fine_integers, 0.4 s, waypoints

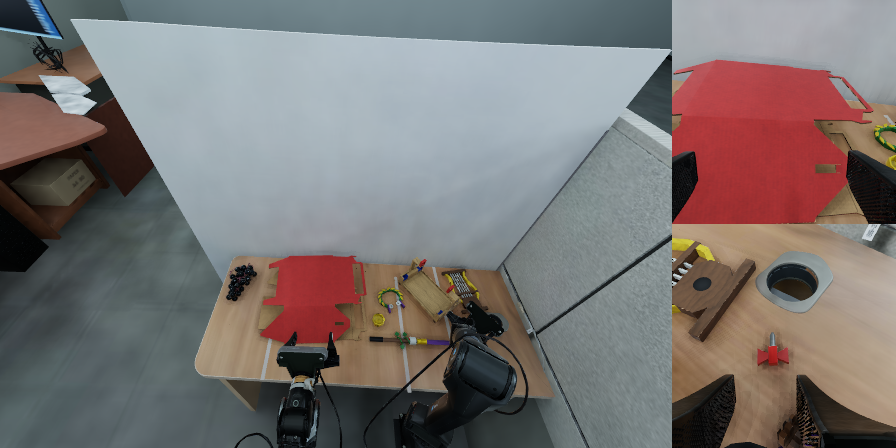R 279 -366 40, 42 -52 -74, -78 -62 -1, 40. L 179 146 138, 95 -3 -31, 1 -99 14, 99. Camera -120 79 924, 69 3 -72, 8 -100 3
27911,-36617,3968,24152,-11656,9303,4019,17895,14592,13772,24493,1397,17821,9920

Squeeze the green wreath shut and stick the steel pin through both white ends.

28385,-37266,3782,24110,-11503,9295,3972,17895,14591,13773,24492,1398,17821,9920
